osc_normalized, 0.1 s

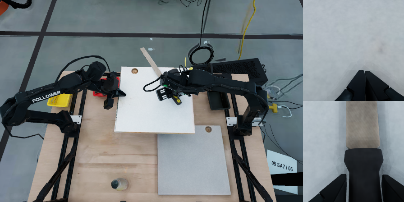R 139 -72 240, 41 27 -87, 45 -89 -6, 25. L 119 157 218, 1 -77 -64, -100 -1 0, 0. Camera -274 12 1025, 41 1 -91, 2 -100 0

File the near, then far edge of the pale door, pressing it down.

[0.023, -0.048, -0.001, -0.005, 0.008, -0.011, 1.00, 0.000, 0.000, 0.000, 0.000, 0.000, 0.000, 1.00]
